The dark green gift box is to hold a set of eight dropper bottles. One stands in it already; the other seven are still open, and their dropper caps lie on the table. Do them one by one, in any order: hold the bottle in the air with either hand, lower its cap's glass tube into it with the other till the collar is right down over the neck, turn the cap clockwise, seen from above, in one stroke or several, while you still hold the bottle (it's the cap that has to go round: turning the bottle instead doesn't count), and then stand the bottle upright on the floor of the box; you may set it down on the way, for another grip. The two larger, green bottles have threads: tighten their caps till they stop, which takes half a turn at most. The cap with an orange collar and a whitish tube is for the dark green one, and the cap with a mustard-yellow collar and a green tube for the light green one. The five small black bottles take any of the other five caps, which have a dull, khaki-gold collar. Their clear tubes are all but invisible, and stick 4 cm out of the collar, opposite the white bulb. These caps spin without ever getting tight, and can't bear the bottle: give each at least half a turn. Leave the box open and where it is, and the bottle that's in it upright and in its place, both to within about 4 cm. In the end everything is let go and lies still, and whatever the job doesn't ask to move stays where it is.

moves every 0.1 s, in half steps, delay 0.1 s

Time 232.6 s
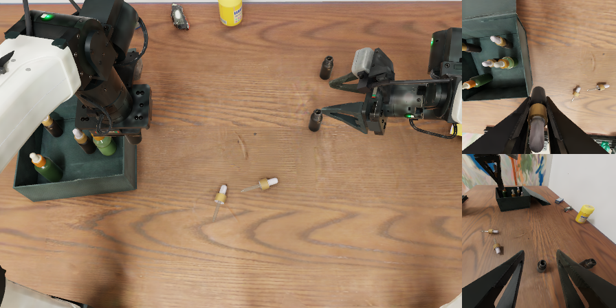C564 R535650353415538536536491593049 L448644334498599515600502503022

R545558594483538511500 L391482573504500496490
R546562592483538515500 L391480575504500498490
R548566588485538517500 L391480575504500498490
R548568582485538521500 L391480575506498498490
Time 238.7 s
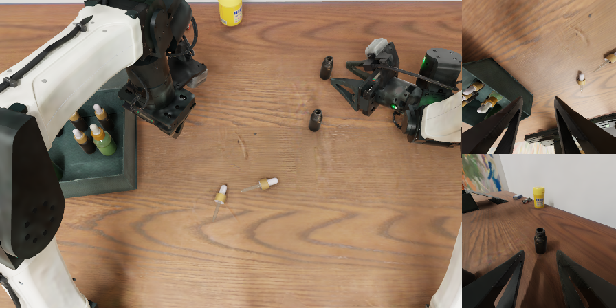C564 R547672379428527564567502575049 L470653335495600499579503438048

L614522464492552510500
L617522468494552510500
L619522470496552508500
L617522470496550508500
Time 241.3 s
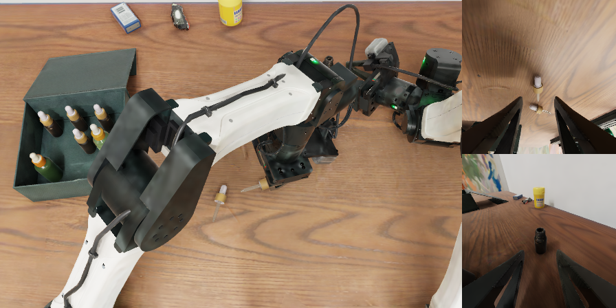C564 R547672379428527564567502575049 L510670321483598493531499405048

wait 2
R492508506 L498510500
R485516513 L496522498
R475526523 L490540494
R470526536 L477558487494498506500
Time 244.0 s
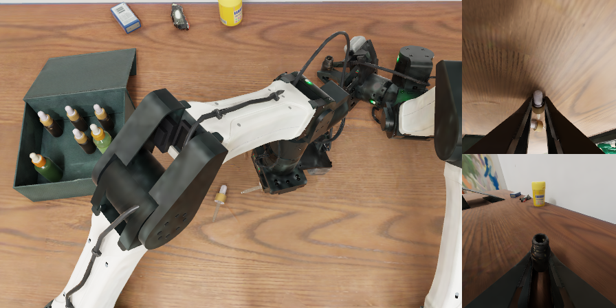C564 R540677386428527564567503574022 L509680321483598493530499405019

R502488498 L498490502
R504476496 L496480504
R506452492 L492456506
R509426488 L495432512
R496402460504488500490 L501410514499504486490
R479380437510478500490 L507394516497506474490
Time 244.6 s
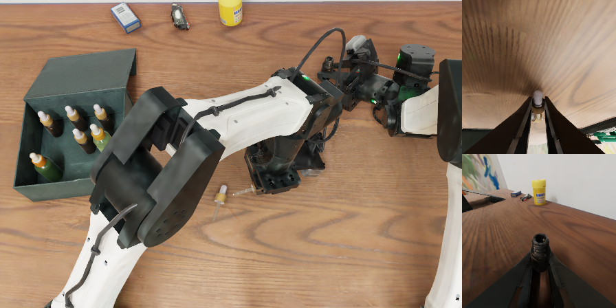C564 R539675383427530561566508574022 L504677319478597488531495405019

R462380408516466499490 L510390502486514451490
R447392388516458499490 L521394489475520431490
R438410375516452499490 L527402473470528411490
R430416369518448501490 L532414456465534400490
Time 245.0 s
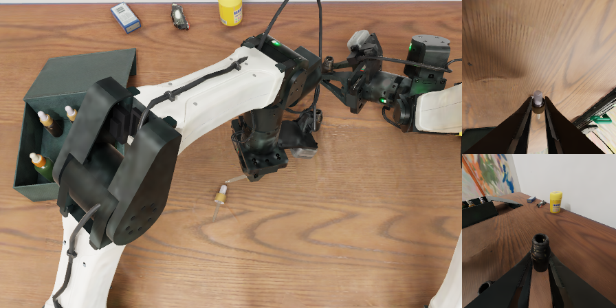C564 R534661369419531549554511583022 L502664320499597477524478405019

R421426364520444501490 L538410454473538389490
R421436360522442503490 L544396460482538381490
R423452360526442505490 L543378468498534374490
R425466359528444507490 L541366476510530371490
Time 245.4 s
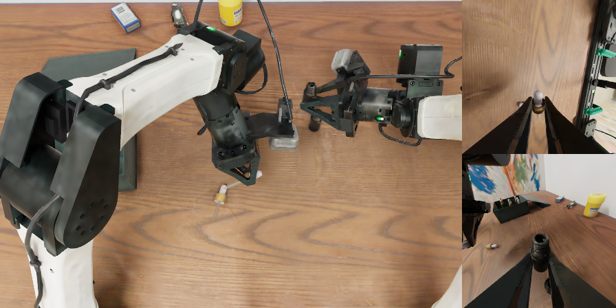C564 R522656348408531525531514594022 L502656315541583462496459409019

R427484361528444507490 L531354482522524371490
R429496361526446509490 L523348487530518370490
R438500375528450509490 L514350489536512378490
R444502383529454511490 L506354492543508386490
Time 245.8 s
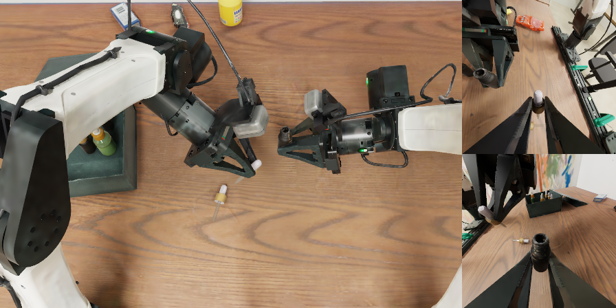C564 R510659326405530499504515599022 L502642314577552464472477407019

R456498408527462513490 L509386486538506406490
R464498424523470513490 L515416479534508424490
R477496443517480511490 L521450475521510447490
R484498453508484510490 L521468475514510465490
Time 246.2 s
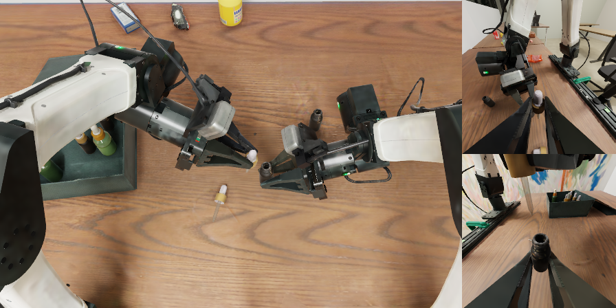C564 R504661315405529486487505599022 L502634312591527468466501406019

R492492466504490508490 L519476479511508475490
R495490476504494508490 L521482477507508482490
R497490482502496508490 L517480481503506484490
R497490480500496508490 L511474485501504486490
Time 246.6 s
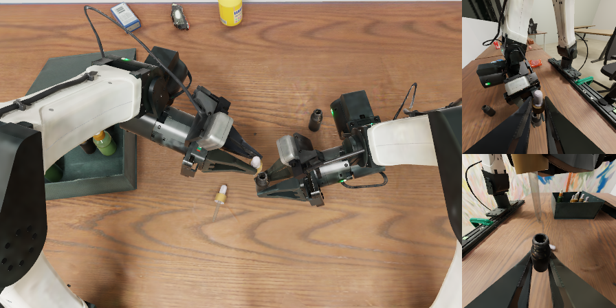C564 R503661313406529484485504599022 L504635310591524466464507407019

R497490482500496508490 L510472490501504488490
R497490482500496508490 L510472492501502488490
R497490486502496506490 L510472492501502488490
R500490490 L510472492499502488490
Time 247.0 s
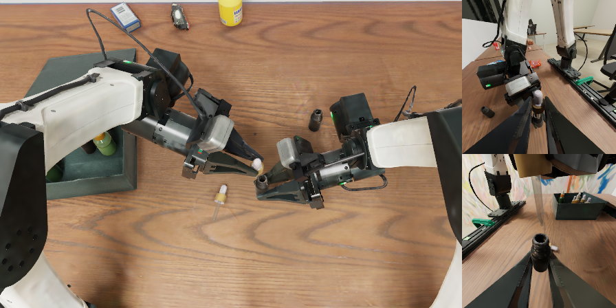C564 R503661311405527483484504599022 L504635310591523466463507407019

R500492496 L508472492500502490490
R500492498 L504478494502502492490
R500494500 L502482496
R500494500 L502490500
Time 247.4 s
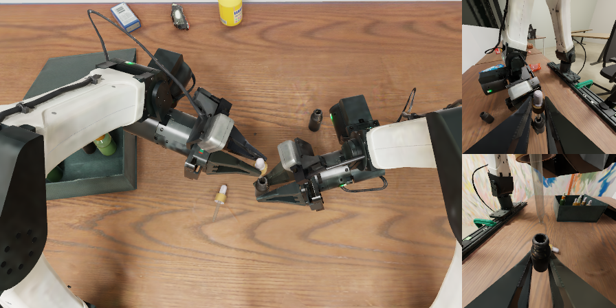C564 R503661311405526482482502598022 L505633309592519465463508407019

R500496500 L500494500
hold
hold
L500498504
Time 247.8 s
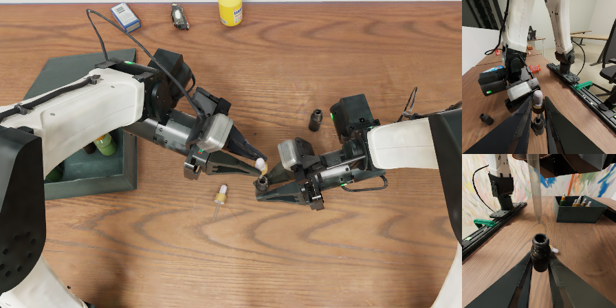C564 R503660311405526483482502598022 L505632309592518465463508408019

L500498504
L500498504
L500498504
L500498504
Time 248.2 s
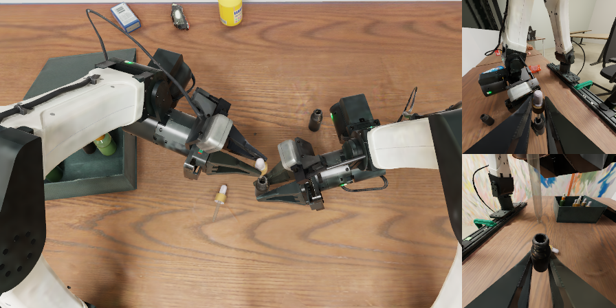C564 R503660311405526483482502598022 L505632309592518465463509408019

hold
hold
hold
hold
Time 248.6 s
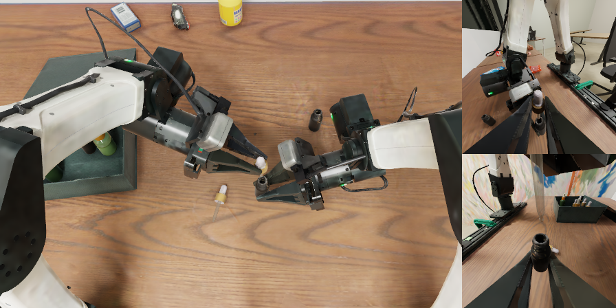C564 R503660310405526482482502598022 L505631309592518465463510408019

R496500500 L500510502
R494500502 L500516502498500502490
R494500502 L500522502496500504490
R498502504 L500528502494500504490
L500526502494500504490
L500526502494500504490
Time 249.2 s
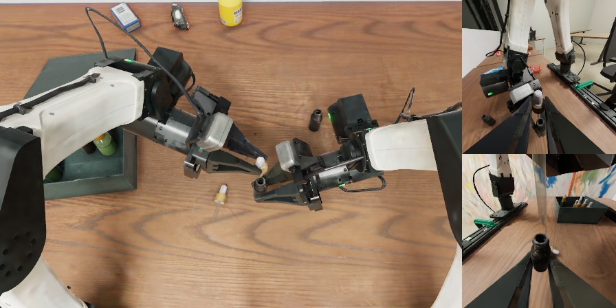C564 R502660310405526482482501598022 L505632309592518465463510408019

L500526502494500504490
L500526502494500504490
L500524502494500504490
L500520500
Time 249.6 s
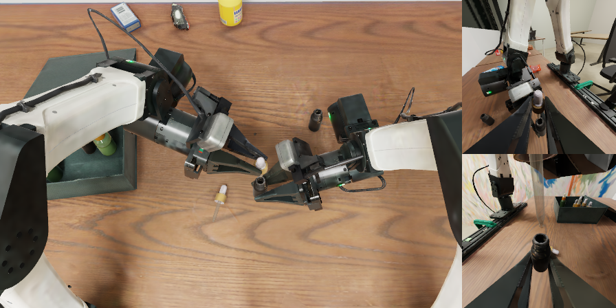C564 R502660310405526482482502598022 L505633309592518465463508408019

L500512498
L498508498
L498508496
L498506496
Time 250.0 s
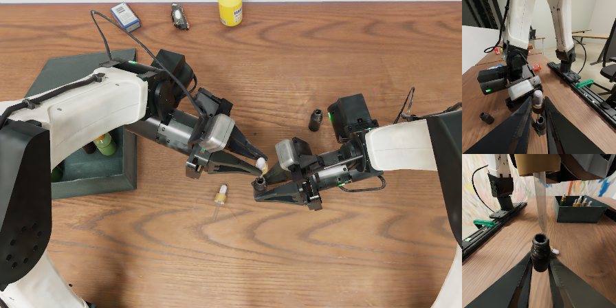C564 R502660310405526482482502598022 L506634310592519465462508408019

L500504496
L500504496
hold
hold
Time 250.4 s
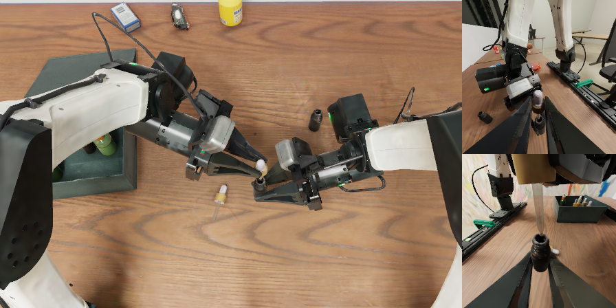C564 R502660310405526482482502598022 L505635309591519464462507408019

hold
hold
L500504500
L500510502496500500490
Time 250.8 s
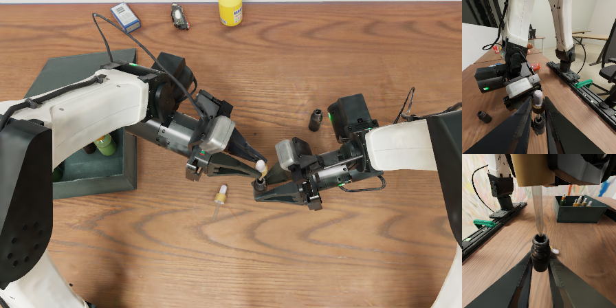C564 R502660310405526482482502598022 L505635309591519464463506407019

L500512502
L500516502494500502490
L500514504494500502490
L500512504
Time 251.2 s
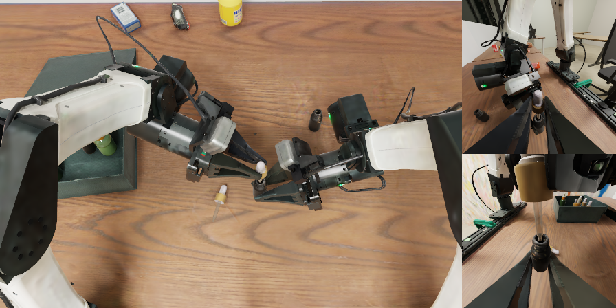C564 R502660310405526482482502598022 L505637309591519464463503407019

L500514504496500502490
L500514506496500500490
L500512506
L500514506
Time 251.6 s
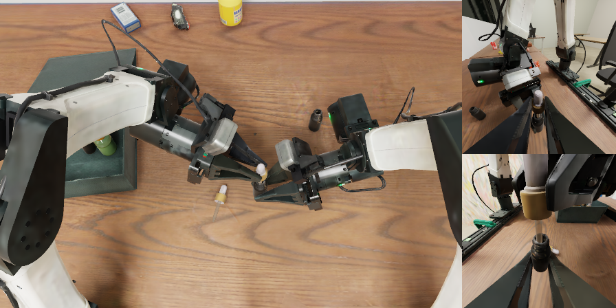C564 R502660310405526482482502598022 L506640310591519463462499407019

L500510504
L500510504
L500512502
L498516502
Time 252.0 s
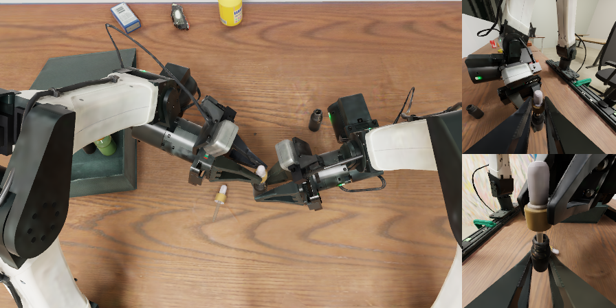C564 R502660310405526482482502598022 L506642310591519463462499407019

L498514502
L498516502
L498516502
L498514502
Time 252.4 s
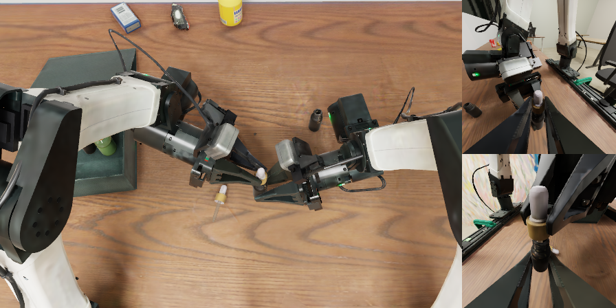C564 R502660310405526482482502598022 L506644310591519463462499407019

L498514502
L498516502
L498516502
L498518500
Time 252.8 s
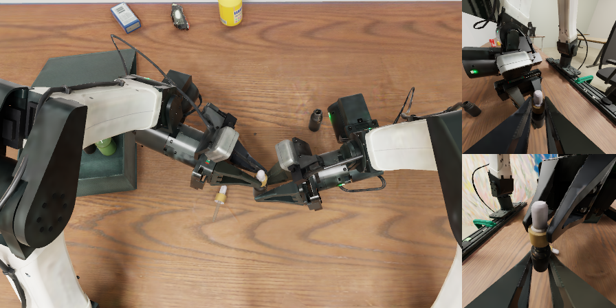C564 R502660310405526482482502598022 L506646310591519463462499407019

L498518500
L498516500
L498510500
L498504500
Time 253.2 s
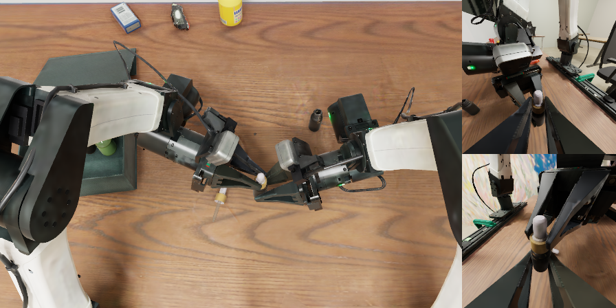C564 R502660310405526482482502598022 L506649310591519463462500407019

L498504500
L498504500
L498504500
hold
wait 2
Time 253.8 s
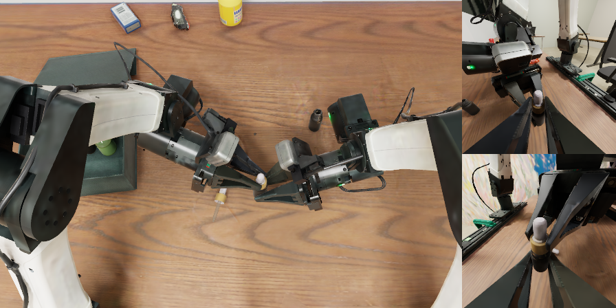C564 R502660310405526482482502598022 L506649310591519463462500407019

hold
hold
hold
hold
L500490504502500502524
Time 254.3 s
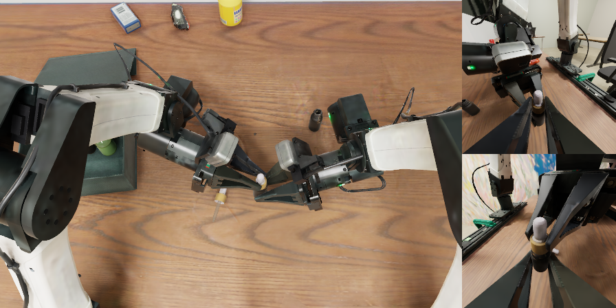C564 R502660310405526482482502598022 L506649310591518463462501407019

L500478508504498502524
L497474514508498506516
L493472518512498509500
L481462523515498515512
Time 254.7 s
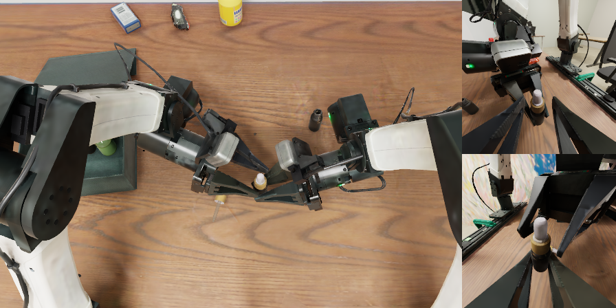C564 R502660310405526482482502598022 L505650309590521462462497407041

L470450534521498517512
L461446530529494525506
L457448520536492534500
L472454503530476541500
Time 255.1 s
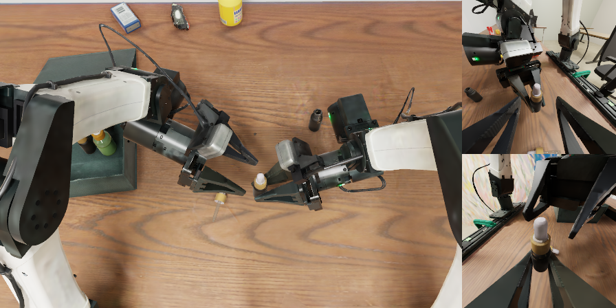C564 R502660310405526482482502598022 L499645312588534466465498406053

L486468491518460543500
L493480480498436540500
L497486476484422537500
L499488478473404529500
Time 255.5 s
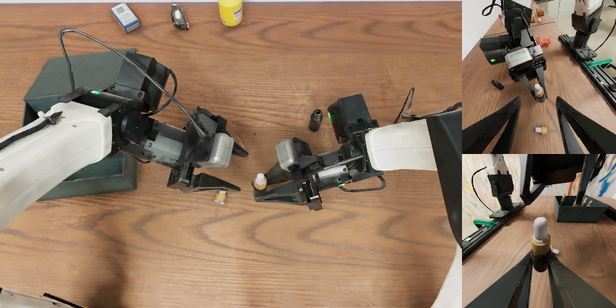C564 R502660310405526482482502598022 L498641309585552493485511402053

L497490484471390523500
L498490494473382517500
L494490508477376513500
L495486524482374507500
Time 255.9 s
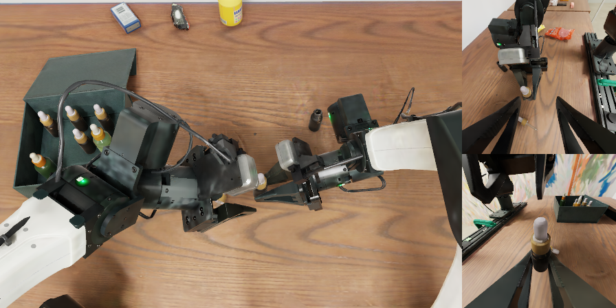C564 R502660310405526482482502598022 L502641301574563523527503404053

L496478536490374502500
L500476550498374496500
L507474560504376490500
L504486578510390490493
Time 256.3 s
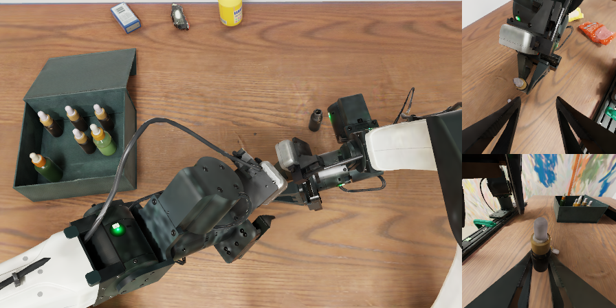C564 R502660310405526482482502598022 L506646301549572549569501428053

L496500584514406489493
L495504572515434487488
L506496552515460483492
L508478534515476485500
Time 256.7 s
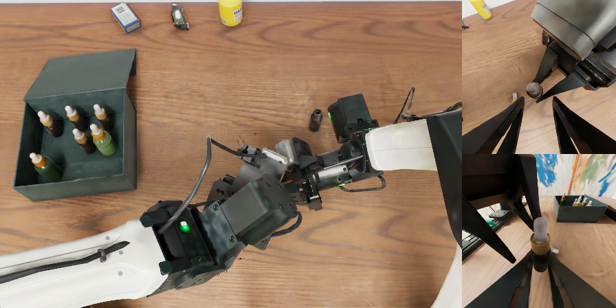C564 R503661312405527484484501599022 L505654309530572563589503454039

R494496492 L501474528514480489500
R491494486496496504490 L499472524514484491500
R489492486496496506490 L497470524514486491500
R491492484494496506490 L497470524514486493500
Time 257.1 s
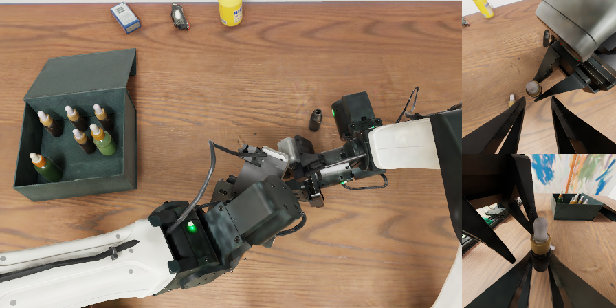C564 R503661313405528485485499599022 L506654309529571564590502457039

R491494482492496504490 L499470522512488493500
R491494482492496504490 L499472520512488493500
R491494482492496504490 L501472520512488493500
R491494482492496504490 L498466508512490493500
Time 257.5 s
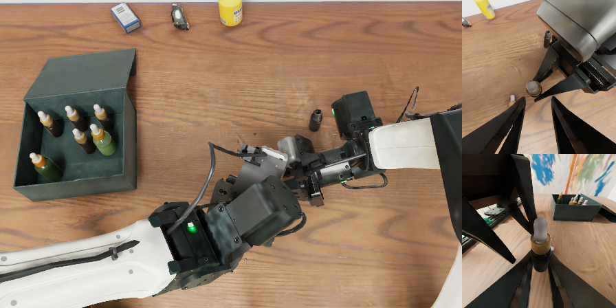C564 R503661313405528485485500599022 L506654309529571565590502457039

R491494482494496504490 L496462494512490493500
R491494482494496504490 L494454508512488493500
R493498484494496502490 L499448520510490494500
R499500488 L506450538510492492500
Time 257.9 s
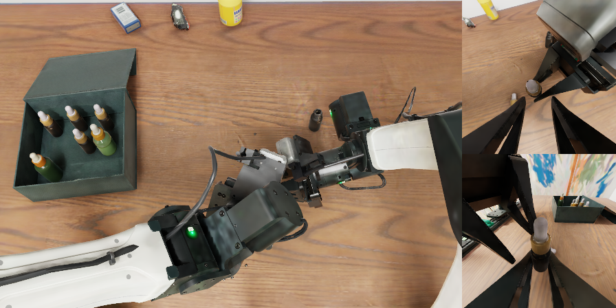C564 R502660312405526484483501599022 L505653308527570566591503459039

R500500492 L512450549510494492500
R500500492 L512462547510494490500
R500498490 L512472545512492491500
R495496488 L508468542516488491500
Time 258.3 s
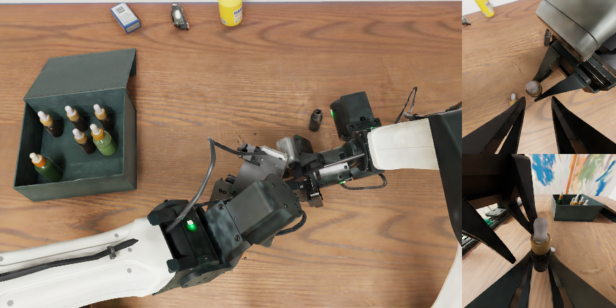C564 R503661313405528486485501599022 L505654309529572563590502457039

R491492484496496506490 L506466538516488491500
R489490483496494508490 L504464536514488491500
R489490481494494508490 L504462536514488491500
R491490478494494506490 L504462534514490491500
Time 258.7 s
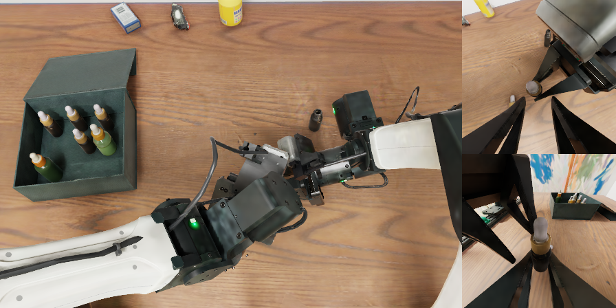C564 R503661314405529487486499599022 L506654310528572564590502457039

R491490478494494506490 L504462534514490491500
R489490479494494508490 L504462534514490491500
R491490478494494508490 L504462534514488491500
R491490478494494506490 L501462520514488491500
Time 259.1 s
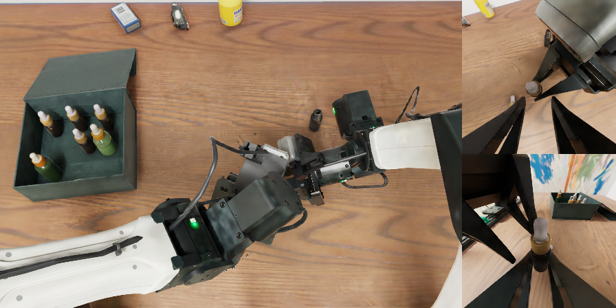C564 R503661314405529487486499599022 L506654310528572564590503457039

R491490476492494506490 L498460508514488491500
R491490476492494506490 L498454506514488491500
R491490478494494506490 L496448506514488491500
R491492482496494506490 L499444526512490489500
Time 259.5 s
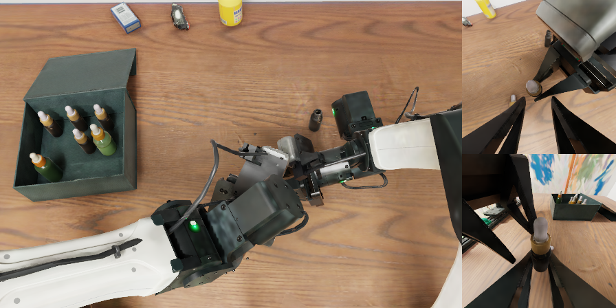C564 R503661313405527485485501599022 L505654309527571565591503458039

R495496486496496504490 L506442546512490489500
R498498490 L510456544512492489500
R496496490 L510468544514490489500
R495496488 L508466542516488489500
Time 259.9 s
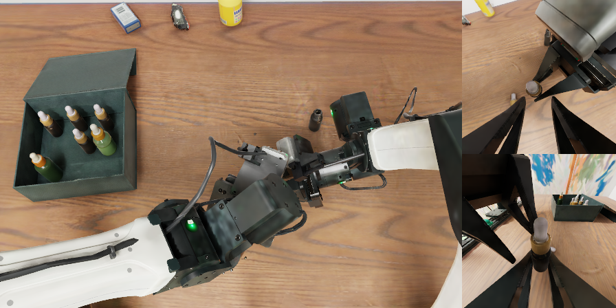C564 R503661313405528485485501599022 L505654309528572563590502457039

R493494486498496504490 L506466540516488491500
R489492483498494506490 L504464536514488491500
R489492483498494506490 L504462536514488491500
R489490483496494506490 L504462536514488491500
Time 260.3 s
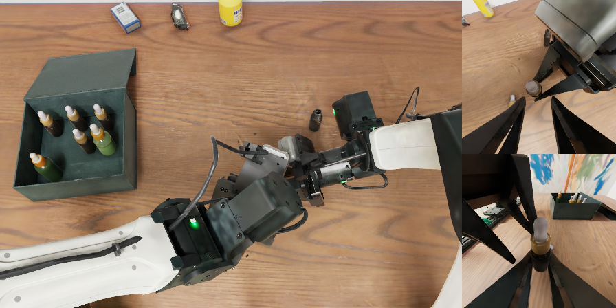C564 R503661313405529486486501599022 L506654310528572563590502457039

R491492482496494506490 L504462536516488491500
R489492483496494506490 L504462536514488491500
R489490483496494506490 L504462536514488491500
R489490483496494506490 L501462526514488491500
R489492483496494506490 L499460516514488491500
R489492483496494506490 L496458504516488491500
R491492482496494506490 L494454490516488489500
R491492482496494504490 L494448510514488489500
R496496490 L502446532512490489500
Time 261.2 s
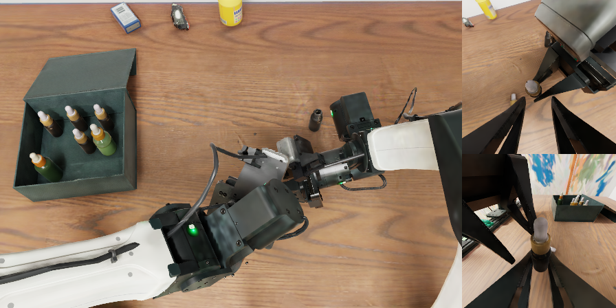C564 R502660311405526483483503599022 L505652308528570566591503458039

L506454544510492492500
L510456548510492492500
R502498504 L514472535508496494500
R506502510506504498490 L515486519506500496500
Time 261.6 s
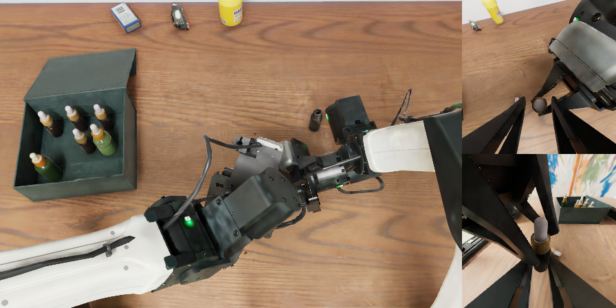C564 R501660309405524481481504598022 L504651313526569568593502462039

R507504512506504498490 L515484513506502496500
R507504512504504496490 L512482509504502496500
R504502510 L508482508
R504502510 L508482508
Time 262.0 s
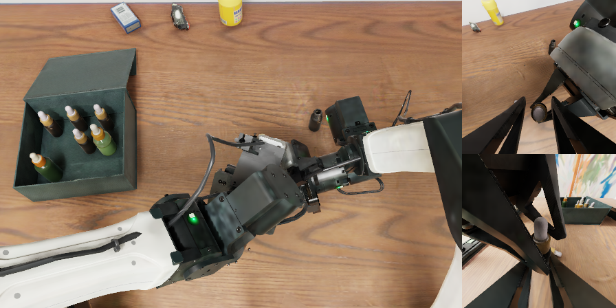C564 R501660309405524481481504598022 L505651314526568569592502462039

R504502510 L508482508
R504500508 L508482506
R502498506 L510482506
R500498504 L510482506504500494500
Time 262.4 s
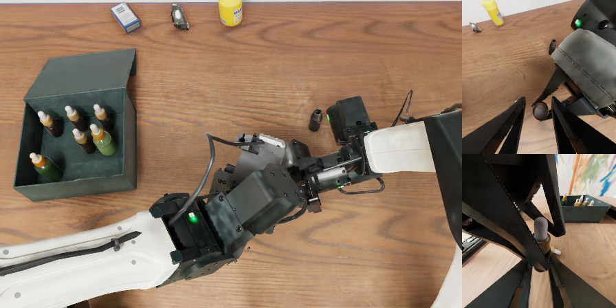C564 R502661310405526482482503598022 L505651314526568568592503462039

R500496504 L508482506504500494500
R500496504 L506488504
R498496504 L502490502
R498496502 L502492500
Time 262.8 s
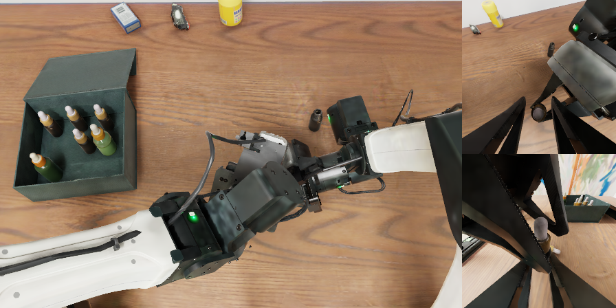C564 R502661310405526482482503598022 L506650315527567569592502462039

R498496502 L500494500
L500494500
L500494500
L500496500
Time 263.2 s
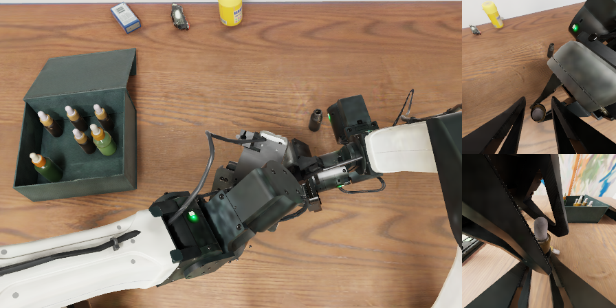C564 R502660310405526482482502598022 L506650315528567569592501462039

hold
hold
hold
hold
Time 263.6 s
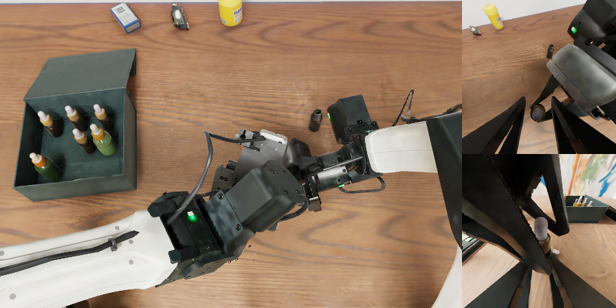C564 R502660310405526482482502598022 L506649315528566570592501462039

L500500500500500502470
L500500500500500502470
L500500500500500500487
L500500500500500500491
